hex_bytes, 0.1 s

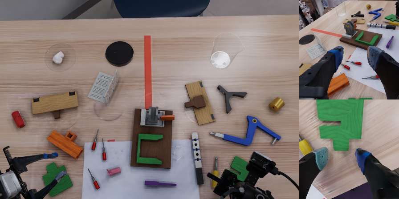R 216 794 49, 14 97 22, 86 -1 -51, 38. L -192 663 89, 86 12 50, 48 14 -86, 34. Camera 814, 0 94 33, 100 0 0

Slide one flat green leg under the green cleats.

8057FE81C80080080094C800800800800800800A2A
